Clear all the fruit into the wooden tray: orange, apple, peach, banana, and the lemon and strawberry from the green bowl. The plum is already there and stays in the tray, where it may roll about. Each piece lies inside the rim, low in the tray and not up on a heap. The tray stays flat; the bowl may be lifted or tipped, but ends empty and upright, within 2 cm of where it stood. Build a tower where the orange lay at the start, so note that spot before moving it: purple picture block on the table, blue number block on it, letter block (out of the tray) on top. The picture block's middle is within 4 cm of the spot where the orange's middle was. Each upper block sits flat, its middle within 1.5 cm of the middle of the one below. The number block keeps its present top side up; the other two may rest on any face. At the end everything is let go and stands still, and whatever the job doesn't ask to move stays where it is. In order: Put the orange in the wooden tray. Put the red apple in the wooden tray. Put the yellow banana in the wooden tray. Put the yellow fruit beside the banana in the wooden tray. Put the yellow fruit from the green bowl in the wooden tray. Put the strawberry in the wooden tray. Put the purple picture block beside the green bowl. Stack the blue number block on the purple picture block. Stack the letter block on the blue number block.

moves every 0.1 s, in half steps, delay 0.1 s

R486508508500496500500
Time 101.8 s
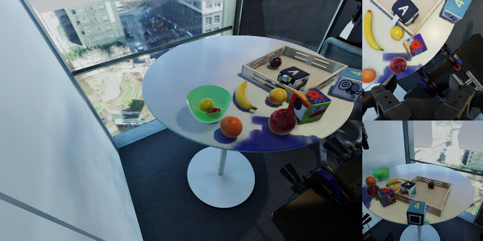C545 R600541349502600502596499472085

R452534528500482500500
R398572551498464501500
R340616555496448500500
R292652537496438500500
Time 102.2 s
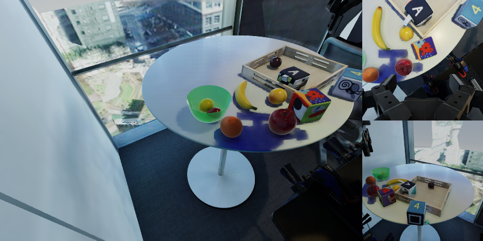C545 R585551357501600503600500490085

R264678497496434500500
R262686455496434500500
R287678419496440500500
R335650409497450499500
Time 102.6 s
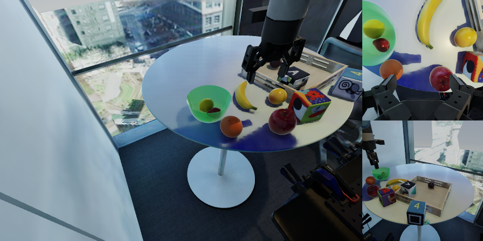C545 R543582353500600501595500530085

R399602427497468499500
R457548463499486498500
R492516486
R501506495
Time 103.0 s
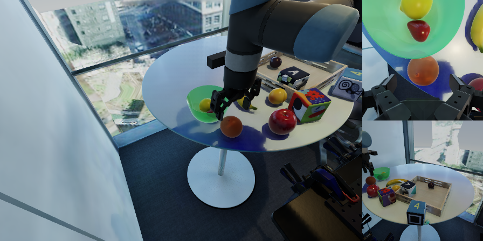C545 R530594344500600501590500543085

R501506495
R501504495
R501504495
R502504496
hold
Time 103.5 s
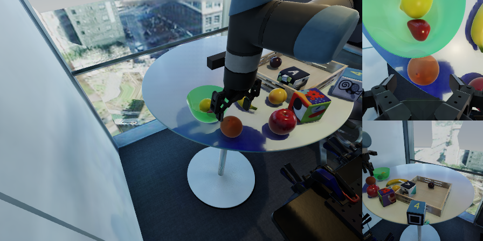C545 R530595344500600500590500543085

hold
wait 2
R502512499
R502524499
R502532499
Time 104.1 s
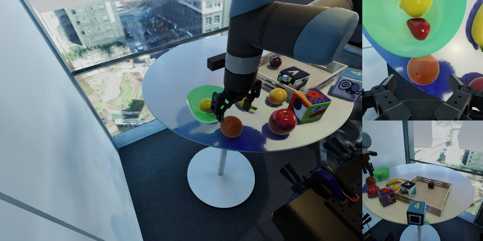C545 R530597343500600500590500543085

R502532499
R502532499
R500532500
R501532502
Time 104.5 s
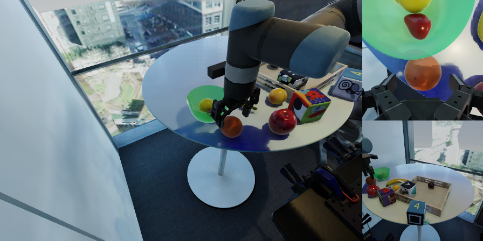C545 R530603343500600500590500543085

R501532502
R500534500
R500534500
R500528500
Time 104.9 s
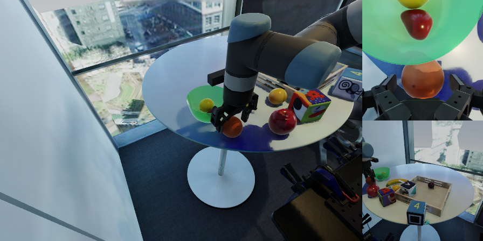C545 R530608343500600500590500543085

R500520500
R500510500500500500460
R500504500500500500460
R500500500500500500460
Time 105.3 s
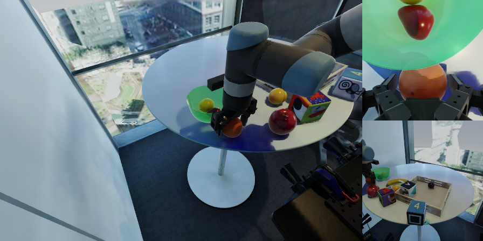C545 R531611343500600500590500543068

R501498502500500500460
R501496502500500500460
R500496500500500500460
R500492500500500500460
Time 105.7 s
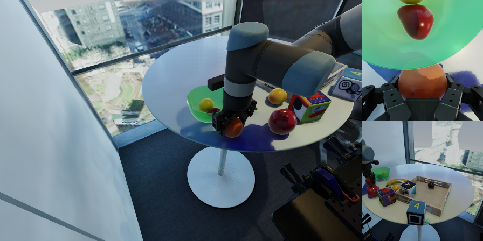C545 R531611343500600500590500543063

R498490501
R498482501
R496474500
R492454495
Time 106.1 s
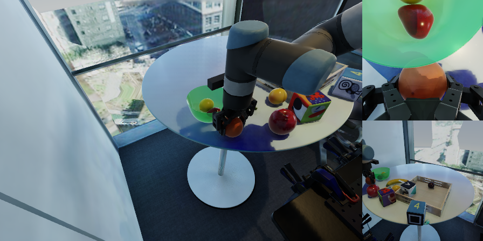C545 R531609343501600500590500543063

R490440492
R494412494501506502490
R497394499501514502490
R517392525501522502490
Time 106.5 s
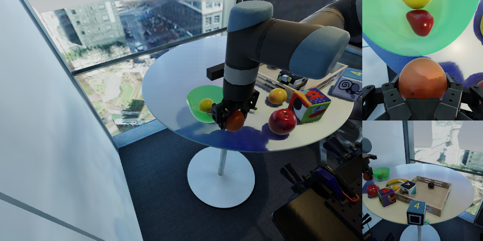C545 R530596342501600499592500540063

R535402547501528502490
R532442542501518502490
R512470521501508502490
R499494503
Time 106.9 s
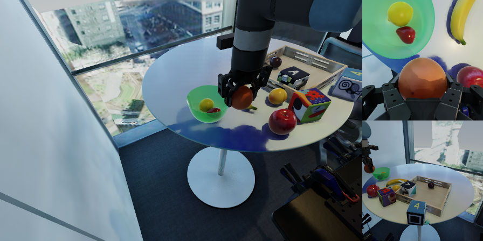C545 R535585347500600500596500530063

R499494503
R499496503
R499496503
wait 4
R507500519500504500490
R527506573500512500490
R561514643500524500490
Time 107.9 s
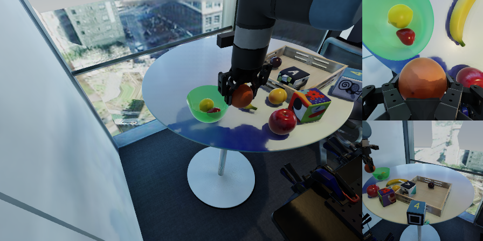C545 R536584351500600500596500527063

R604526708500536500490
R649534742499544498490
R689542751499546498490
R632530657499528498490
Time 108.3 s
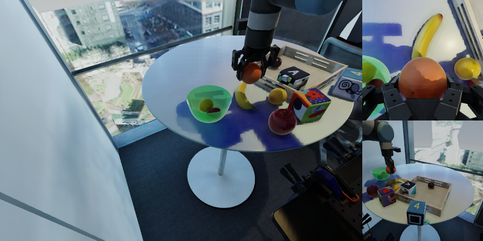C545 R560589392500600500600500502063

R644534638500528500490
R657536625500528500490
R696542644500534500490
R631530585500520500490
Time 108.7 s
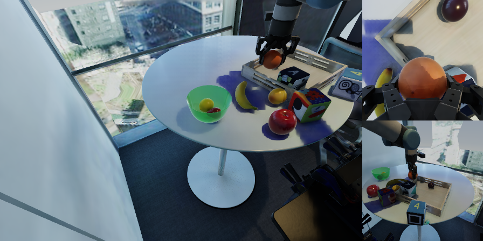C545 R589594417500600500599500483063

R561516536500510500490
R514508508
R500506500
R500506500
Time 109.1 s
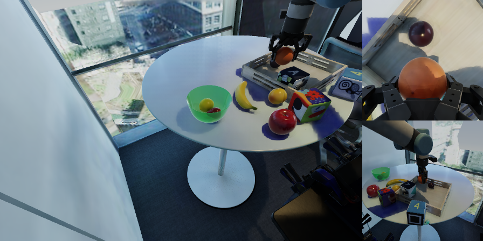C545 R597596422500600501598500479063

R500506500
hold
hold
hold
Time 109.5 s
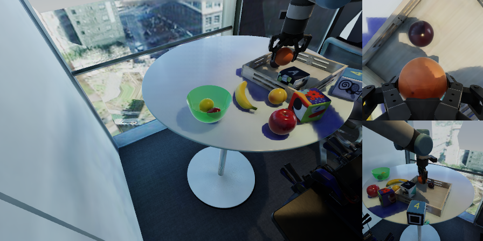C545 R597597422500600500598500479063

hold
R500510500
R500518500
R499526498
R501528497
R501528497
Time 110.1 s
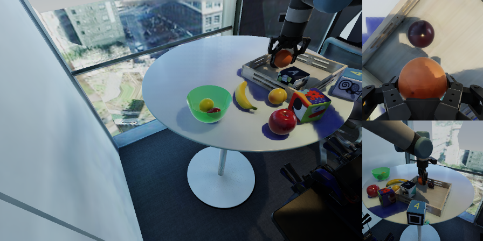C545 R597600422500600501598500479063

R499528498
R499528498
R501528497
R501526497
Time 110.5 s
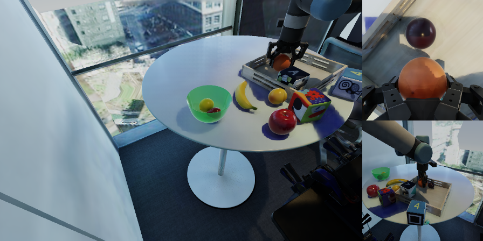C545 R597605422500600501598500479063

R501524497
R499518498
R501514497
R501506497497500499514
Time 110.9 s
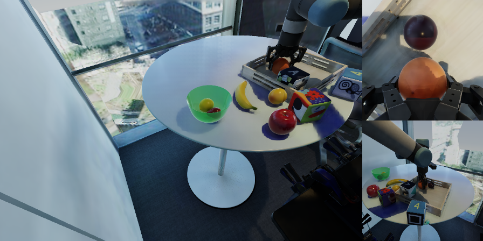C545 R597608422500600501598500479063

R501504497497500499513
R499500498500500500513
R499500498500500500507
R499492498
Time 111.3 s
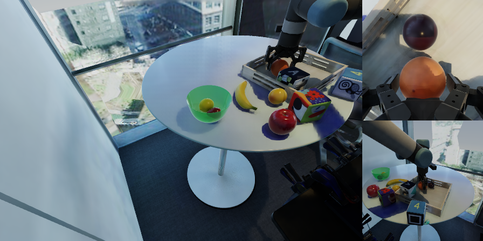C545 R597609422500600500598500479076

R500484500
R500462500
R500444500
R499426498502496499509
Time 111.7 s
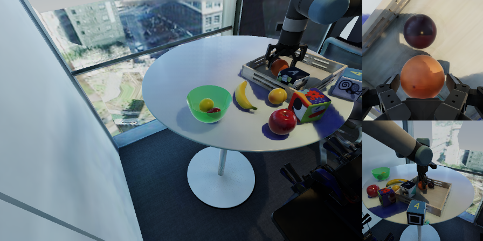C545 R597604422500600499598500479076

R498422497503492501509
R491426480503486501508
R486434464501484502500
R487460470500488500500
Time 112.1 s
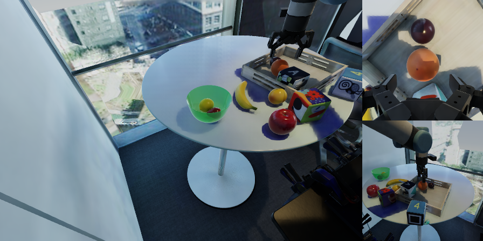C545 R596591419500600500599500486085

R495480487
hold
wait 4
R487498482
R456494433500496500500
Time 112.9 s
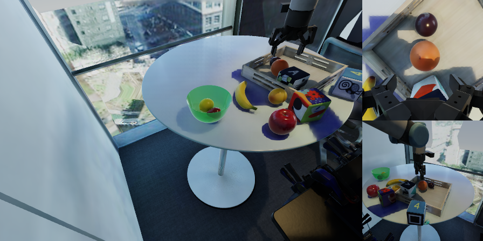C545 R595589416500600500599500488085

R419492362500494500500
R396496299500490500500
R397506259500490500500
R414518244502488499500
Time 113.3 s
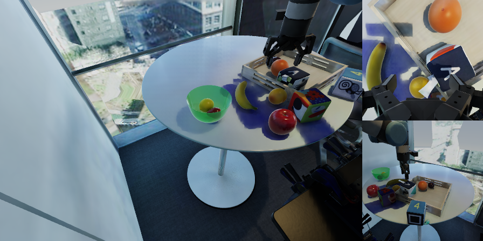C545 R578589385500600499600500494085

R441526258502490499500
R466530300501490502500
R485522372
R496512442
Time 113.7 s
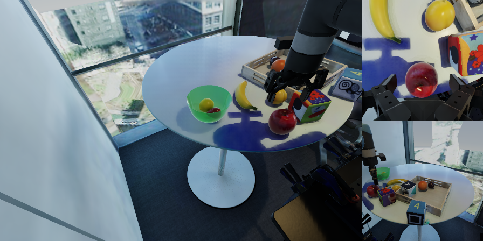C545 R570593347500600500600500500085

R500504488
R500502500
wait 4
R498510501
R498520501
